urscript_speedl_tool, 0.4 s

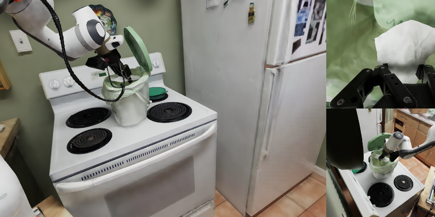R -202 237 871, 29 91 30, -70 -2 72, 44. Camera 437, -4 43 90, 99 10 0

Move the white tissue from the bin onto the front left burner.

speedl(in_tool([0.000, 0.000, -0.119, 0.01, 0.00, 0.00]), a=5)
rq_move(244)
